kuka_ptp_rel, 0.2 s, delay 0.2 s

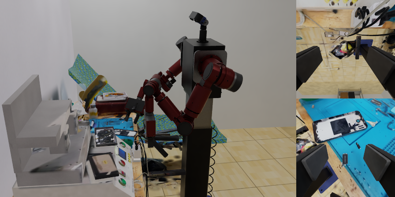R joints 140 -92 12 74 31 -53 -153, 445 -25 52, 40 50 -76, 78 -62 0, 62. L joints -113 -90 106 -117 -12 140 -23, 370 429 139, -2 -2 -100, -1 -100 2, 78. Camera 517 1776 864, -10 -93 -34, -99 10 0

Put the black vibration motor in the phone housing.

R: PTP_REL {A1 2.50, A2 1.90, A3 -5.34, A4 0.64, A5 1.81, A6 3.27, A7 3.78}
R: GRIP(27.2)
